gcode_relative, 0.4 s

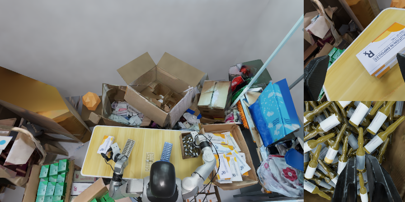R 317 -250 86, 12 4 -99, 22 -98 -1, 9. L 235 382 144, 46 81 -36, 66 -58 -48, 81. Camera -87 45 1249, 57 3 -82, 5 -100 0

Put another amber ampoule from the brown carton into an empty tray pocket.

T1 G91 G1 X-0.4 Y-0.2 Z-0.1 A-0.3 B-0.2 C-0.3 S0.0
T2 G91 G1 X0.0 Y0.0 Z0.0 A0.0 B0.0 C0.0 S82.1
